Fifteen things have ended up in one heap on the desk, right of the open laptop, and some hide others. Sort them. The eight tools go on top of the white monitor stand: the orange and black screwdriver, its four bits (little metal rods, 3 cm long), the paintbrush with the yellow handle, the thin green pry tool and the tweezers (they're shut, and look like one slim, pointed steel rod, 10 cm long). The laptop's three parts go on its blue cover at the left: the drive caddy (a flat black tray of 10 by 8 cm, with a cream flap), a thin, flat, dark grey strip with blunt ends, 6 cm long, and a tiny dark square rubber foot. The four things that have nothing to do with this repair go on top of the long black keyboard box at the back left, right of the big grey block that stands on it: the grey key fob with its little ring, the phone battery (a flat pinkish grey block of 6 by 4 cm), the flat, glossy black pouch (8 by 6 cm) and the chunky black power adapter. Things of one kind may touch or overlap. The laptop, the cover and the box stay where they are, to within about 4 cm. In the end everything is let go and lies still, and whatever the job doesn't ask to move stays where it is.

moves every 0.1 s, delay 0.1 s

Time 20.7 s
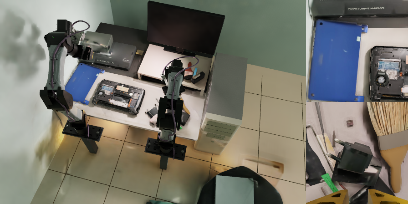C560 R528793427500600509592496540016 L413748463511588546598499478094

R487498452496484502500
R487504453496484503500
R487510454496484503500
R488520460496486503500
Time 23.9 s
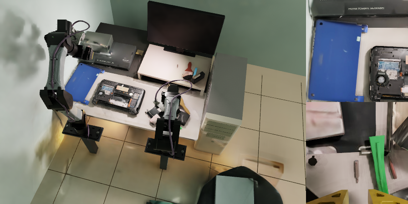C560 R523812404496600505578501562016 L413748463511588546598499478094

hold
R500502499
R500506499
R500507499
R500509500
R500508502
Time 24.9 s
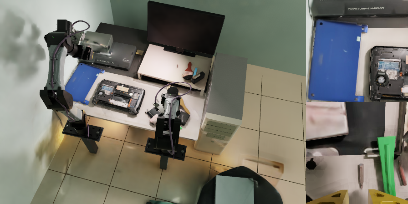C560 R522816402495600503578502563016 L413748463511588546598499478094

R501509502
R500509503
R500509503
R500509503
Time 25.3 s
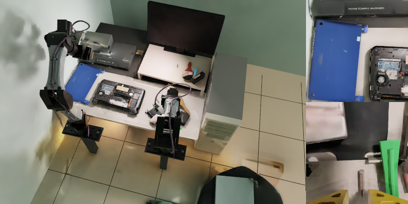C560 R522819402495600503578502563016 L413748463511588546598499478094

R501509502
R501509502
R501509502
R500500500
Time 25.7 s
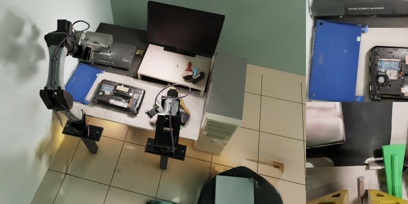C560 R522821402495600503578502563016 L413748463511588546598499478094

hold
R500499500
hold
R500499500500500500484
R500499501500500500484
hold
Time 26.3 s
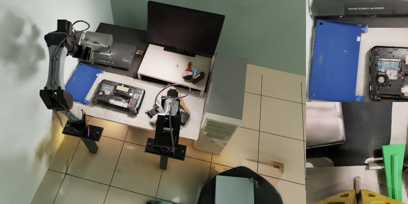C560 R522821402495600503578502563004 L413748463511588546598499478094

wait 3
R501493501
R501487501
R500477502
R501469504
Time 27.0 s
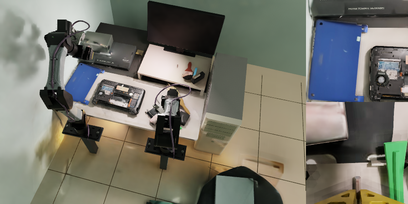C560 R522819402495600503578502563003 L413748463511588546598499478094

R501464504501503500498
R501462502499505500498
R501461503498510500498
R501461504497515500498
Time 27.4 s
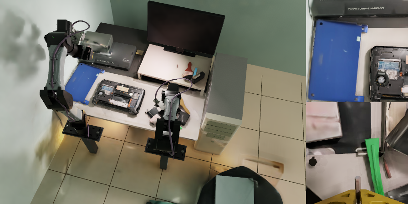C560 R523809405496600506579500562002 L413748463511588546598499478094

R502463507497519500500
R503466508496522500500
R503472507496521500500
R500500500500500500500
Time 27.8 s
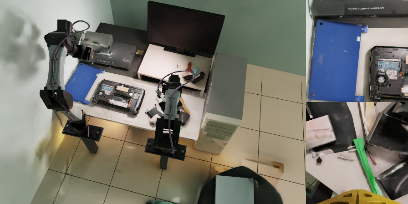C560 R523798409496600507586500550000 L413748463511588546598499478094

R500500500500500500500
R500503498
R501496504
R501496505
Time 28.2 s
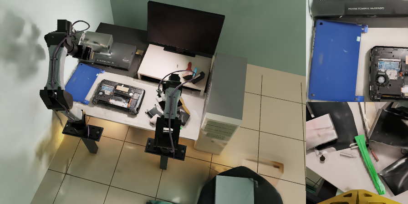C560 R523797408495600505589502546000 L413748463511588546598499478094

R501495505
R503499503502497500526
R506502501501494499526
R510508497501487499518
R514514493500483499500
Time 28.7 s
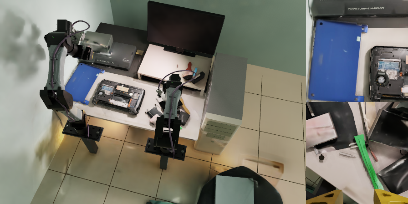C560 R524797408495600505588502548025 L413748463511588546598499478094

R516521490500479499500
R516522491501476499500
R511516496502480499500
R509513499503482499500
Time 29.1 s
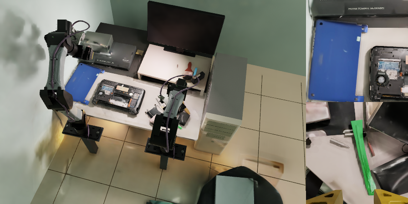C560 R529803405494600502578503562025 L413748463511588546598499478094

R507513500502485499500
R507515498501487499500
R506514497501489500500
R505511498501492500500
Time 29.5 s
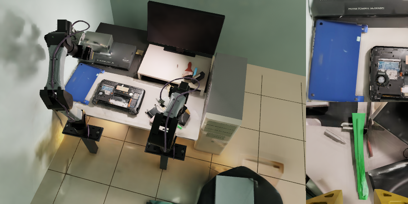C560 R531807404495600503569501573025 L413748463511588546598499478094

R504510499500494500500
R502510500500496500500
R501511499500497500500
R501512499
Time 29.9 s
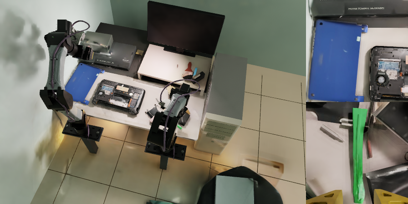C560 R532810404495600504564501577025 L413748463511588546598499478094

R502509499
R502506500
R501504500
R500504499
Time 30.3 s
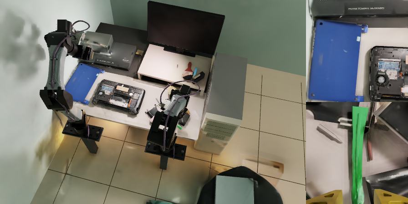C560 R532812404495600504564500577025 L413748463511588546598499478094

R500504498
R500503498
R500503497
R500503497
R500503497
R499503497
R499503498
R499503498
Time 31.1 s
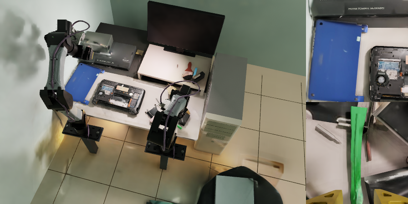C560 R532812404495600505563500577025 L413748463511588546598499478094

R500502498
R500502498
R500502498
R499502499
R499502498
R499502499
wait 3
R499504499
R499507500
R499507500499501500500
R499508502500502500500
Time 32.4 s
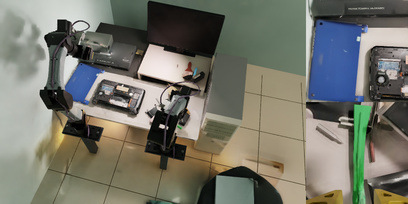C560 R532813403495600503563501577025 L413748463511588546598499478094

R499508503
R499508502500503500500
R499507503
R499508503501503500500
